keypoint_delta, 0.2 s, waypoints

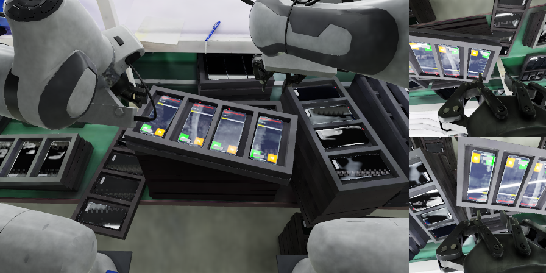R 182 462 528, 0 99 13, -99 -2 15, 47. L -185 452 463, 4 90 43, -99 -2 15, 52. Camera 991, 0 79 62, 100 0 0

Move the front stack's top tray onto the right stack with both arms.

R461508530499502469492502476 L543511500509501498500499497
